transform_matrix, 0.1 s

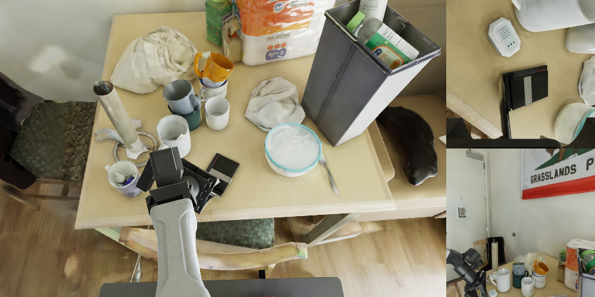R 403 9 104, 51 -19 -84, 70 -48 53, 46. Camera 149 -9 788, 48 -2 -88, -4 -100 0
matrix: 0.507 0.695 0.509 0.403 0.855 -0.481 -0.194 0.009 0.110 0.534 -0.838 0.104; gripper: 0.046

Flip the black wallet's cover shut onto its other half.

matrix: 0.421 0.831 0.364 0.418 0.883 -0.467 0.045 0.010 0.207 0.302 -0.930 0.100; gripper: 0.036
